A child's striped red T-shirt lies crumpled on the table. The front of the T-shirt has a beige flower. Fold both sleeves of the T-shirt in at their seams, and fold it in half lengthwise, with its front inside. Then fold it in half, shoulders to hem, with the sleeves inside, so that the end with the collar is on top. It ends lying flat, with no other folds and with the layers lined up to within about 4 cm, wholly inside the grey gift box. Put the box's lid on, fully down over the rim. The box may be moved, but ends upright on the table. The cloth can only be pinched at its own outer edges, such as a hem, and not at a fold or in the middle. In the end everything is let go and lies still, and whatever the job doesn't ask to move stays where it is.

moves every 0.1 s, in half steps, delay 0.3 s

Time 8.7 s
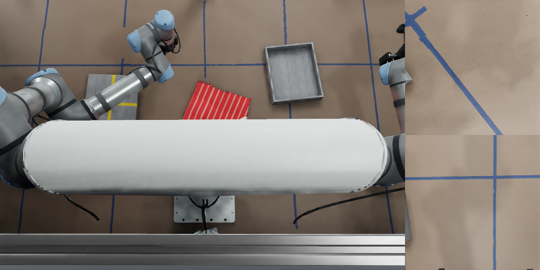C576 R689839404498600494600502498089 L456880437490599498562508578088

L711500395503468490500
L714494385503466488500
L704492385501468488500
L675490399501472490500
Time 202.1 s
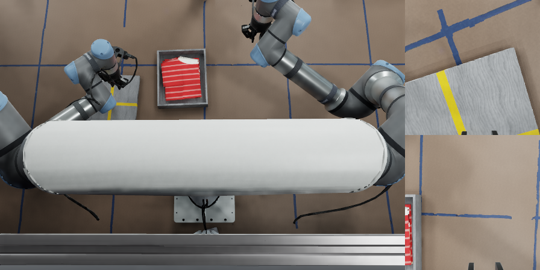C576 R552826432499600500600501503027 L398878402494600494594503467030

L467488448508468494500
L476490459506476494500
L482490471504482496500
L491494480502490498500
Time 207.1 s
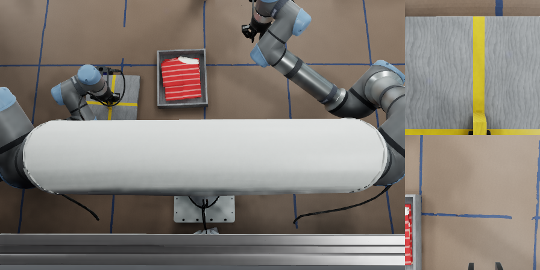C576 R552826432499600500600501503027 L389890389501600500600499495015

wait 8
L500452500
L500402500
L500354500
L500324500
L500358500
L500350500
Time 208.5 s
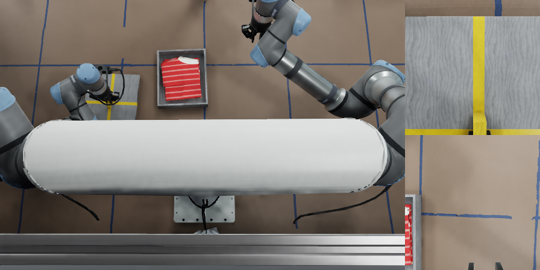C576 R552826432499600500600501503027 L389886389501600500600499495015

L500344500
L500376500
L502410498
L502446498
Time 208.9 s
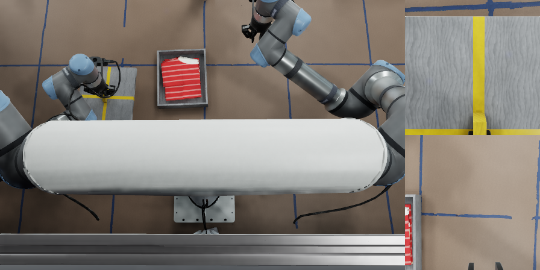C576 R552826432499600500600501503027 L389867389500600500600500495015

L502472500
L502484500
L502492500
L502494500
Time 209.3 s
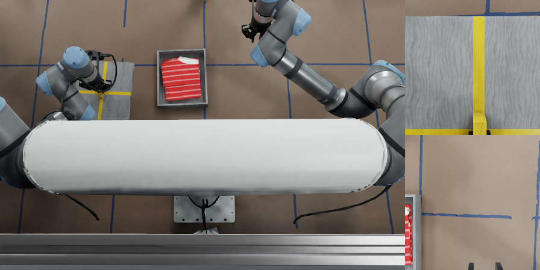C576 R552826432499600500600501503027 L389855389500600500600500495015

hold
hold
hold
hold
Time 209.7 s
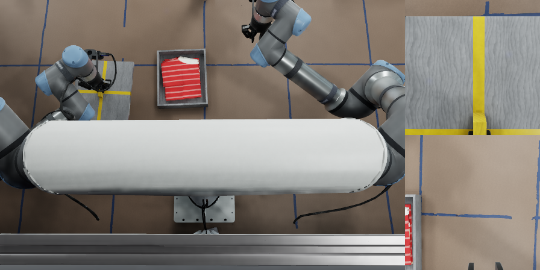C576 R552826432499600500600501503027 L389854389501600500600499495015

hold
L508508508
L531524526
L567546553498498502490
L612568580498496502490
L662586604498494502490
L710594619500492502490
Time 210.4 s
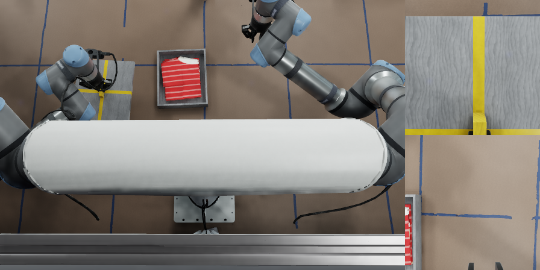C576 R552826432499600500600501503027 L391854390501600500600499495015

L677574593500494502490
L709572593500492502490
L737564588500492500490
L694548566500494500490
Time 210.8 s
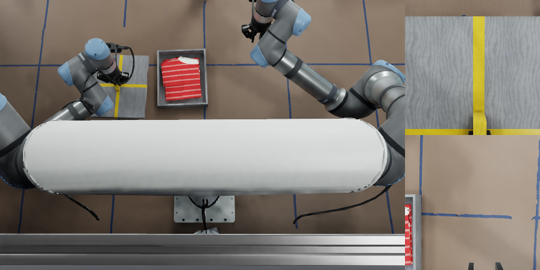C576 R552826432499600500600501503027 L408863402500600500600500497015

L721542563500494500490
L731530554500494500490
L741522546500494500490
L724512535500494500490
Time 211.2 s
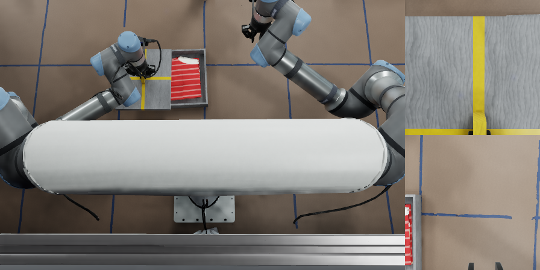C576 R552826432499600500600501503027 L433871413500600500600500500015

L679506523
L621502512
L570502504
L536502502
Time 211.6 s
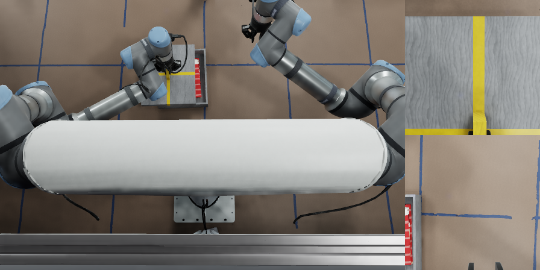C576 R552826432499600500600501503027 L463874419500600500600500503015

L516502499
L508502500
L504502498
hold
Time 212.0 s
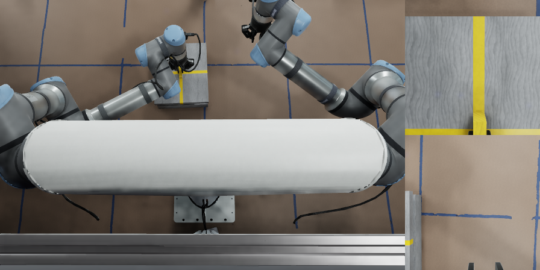C576 R552826432499600500600501503027 L472874420500600500600500503015

hold
hold
hold
hold
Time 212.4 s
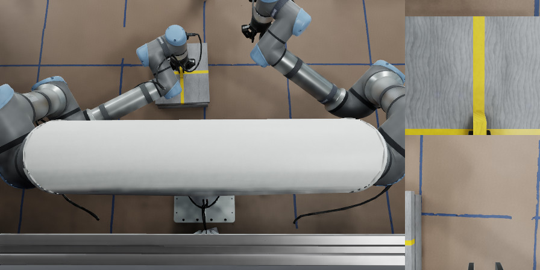C576 R552826432499600500600501503027 L472874420500600500600500504015

L498502500
L498504500
L498506500
L498506500
L496508500
L496508500
L496508500
L498508500
L498508500
L498508500
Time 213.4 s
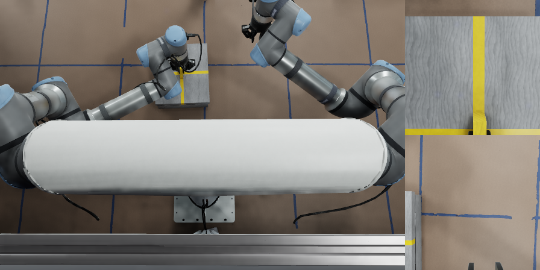C576 R552826432499600500600501503027 L472875420500600500600500504015

L498510498
L498508498
L498508498
L496508500
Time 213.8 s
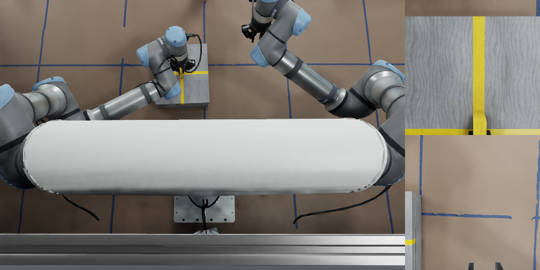C576 R552826432499600500600501503027 L472876420500600500600500504015

L496508500
L496508500
L498508500
L498508500
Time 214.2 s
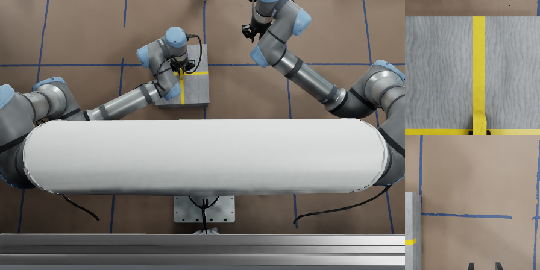C576 R552826432499600500600501503027 L472876420500600500600500504015

L498510500
L498508500
L498508500
L498508500
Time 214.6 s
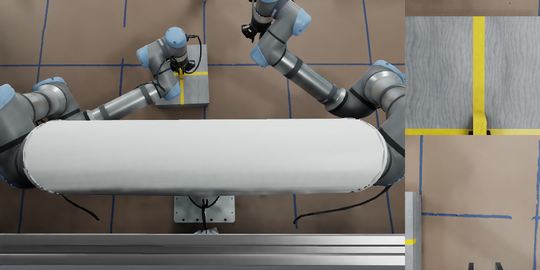C576 R552826432499600500600501503027 L472877420500600500600500504015

L498508500
L498508500
L498508500
L498508500
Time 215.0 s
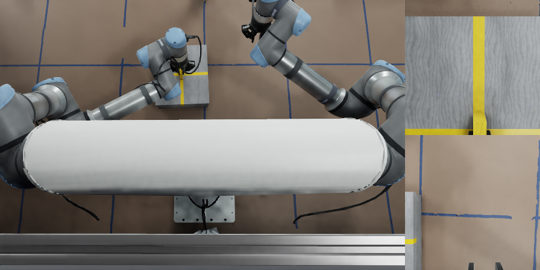C576 R552826432499600500600501503027 L472878420500600500600500504015

L498510500
L498508500
L498508500
L498508500
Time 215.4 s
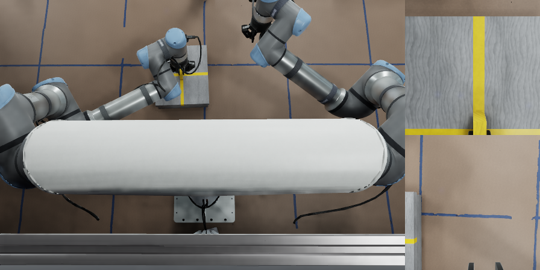C576 R552826432499600500600501503027 L472879420500600500600500504015

L498508500
L498508500
L498508500
L500508500
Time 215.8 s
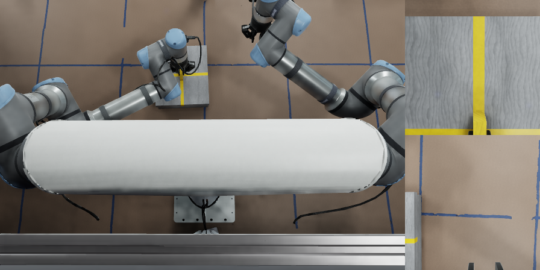C576 R552826432499600500600501503027 L472880420500600500600500504015

L500508500
L500508500
L500508500
L500508500
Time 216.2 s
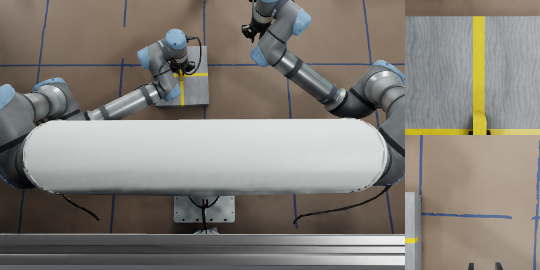C576 R552826432499600500600501503027 L472880420500600500600500504015

L500508500
L500506500
L500506500
L500508500
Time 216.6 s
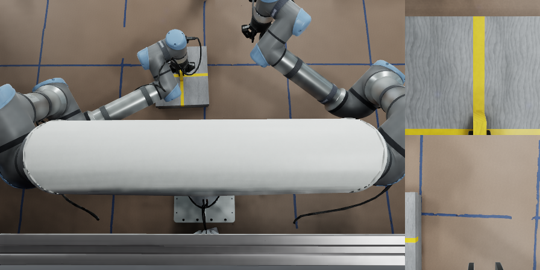C576 R552826432499600500600501503027 L472881420500600500600500504015

L498508500
L498506500
L498506500
L498508500
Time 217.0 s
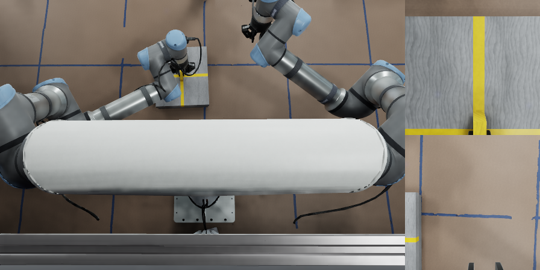C576 R552826432499600500600501503027 L472882419500600500600500504015

L498510500
L498508500
L500506500
hold
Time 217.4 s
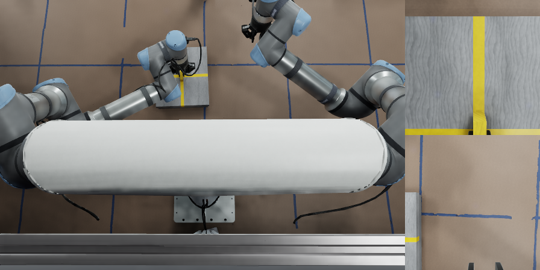C576 R552826432499600500600501503027 L472883420500600500600500504015

hold
hold
hold
hold
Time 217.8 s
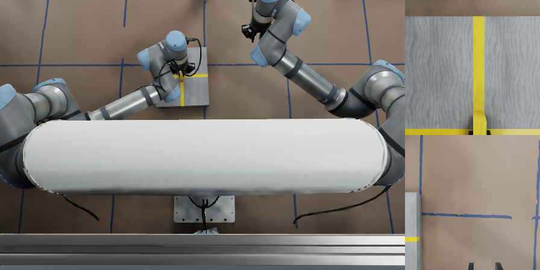C576 R552826432499600500600501503027 L472884420500600500600500504015

L500500500500500500529
L500500500500500500529
L500498500500500500529
L500498500500500500529
L500498500500500500521
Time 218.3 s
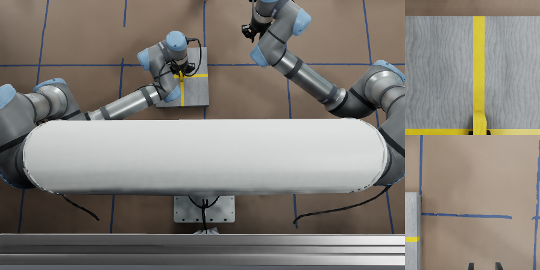C576 R552826432499600500600501503027 L472884420500600500600500504015

hold
hold
hold
hold
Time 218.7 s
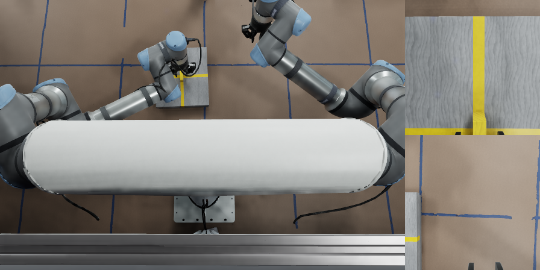C576 R552826432499600500600501503027 L472884420500600500600500504044

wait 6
L476462495
L451424488
L427390484
L413366480
L405354477
L403348475
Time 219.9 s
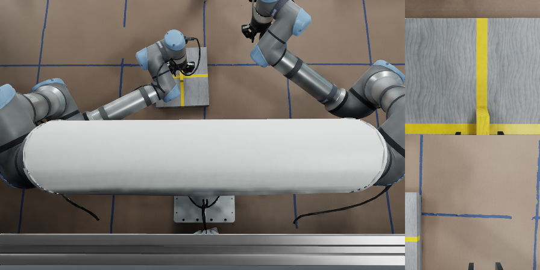C576 R552826432499600500600501503027 L470880419500600500600500503044

L425382480
L423382480
L421378480
L415366478
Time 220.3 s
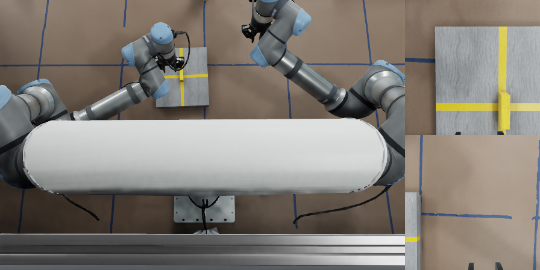C576 R552826432499600500600501503027 L459863417500600500600500503044

L407354477
L427386482
L449422487
L472456491
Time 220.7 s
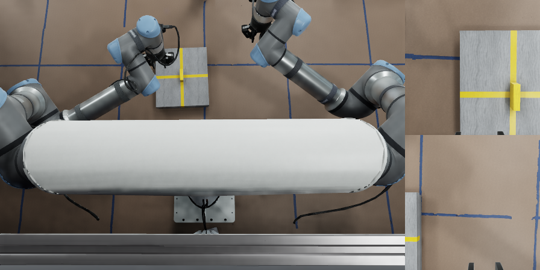C576 R552826432499600500600501503027 L448846414500600500600500503044

L486478497
L494492498
hold
L504506502
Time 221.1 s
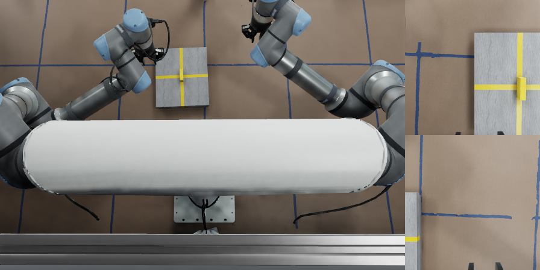C576 R552826432499600500600501503027 L442836412500600500600500503044

L506510502
L506510502
L506510502
L504506500
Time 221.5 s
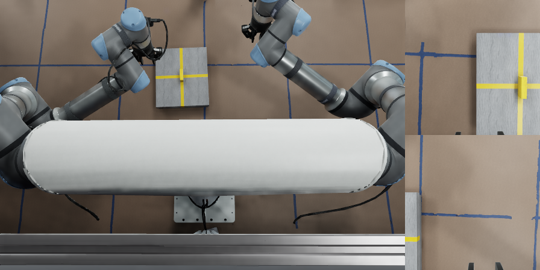C576 R552826432499600500600501503027 L441835412500600500600500504044

L504502500
hold
hold
hold
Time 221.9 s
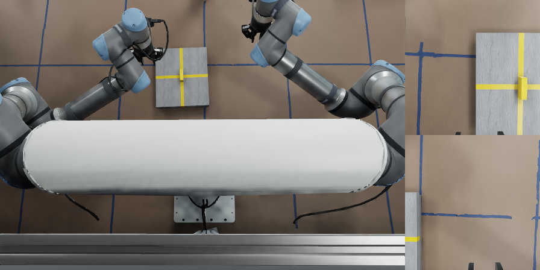C576 R552826432499600500600501503027 L442836412500600500600500504044

hold
hold
hold
hold
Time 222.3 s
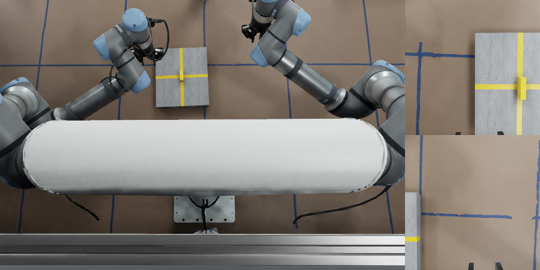C576 R552826432499600500600501503027 L442836412500600500600500504044

hold
hold
hold
hold
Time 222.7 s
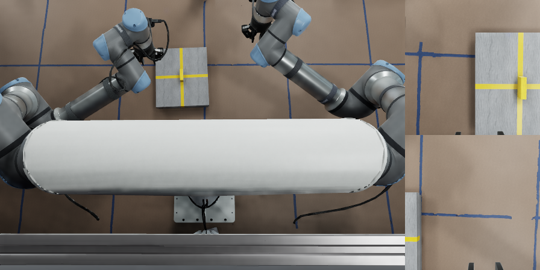C576 R552826432499600500600501503027 L442836412500600500600500503044

hold
hold
hold
hold
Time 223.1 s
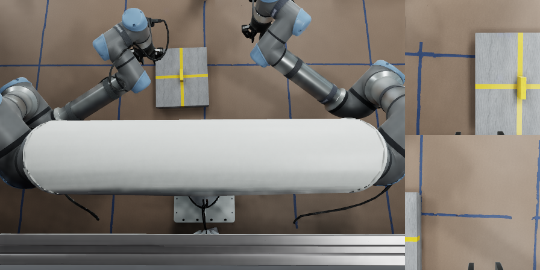C576 R552826432499600500600501503027 L442836412500600500600500504044

hold
hold
hold
hold
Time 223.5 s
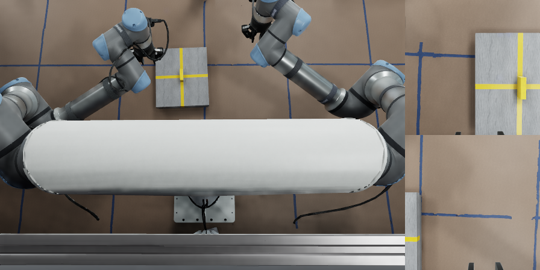C576 R552826432499600500600501503027 L442836412500600500600500504044

done
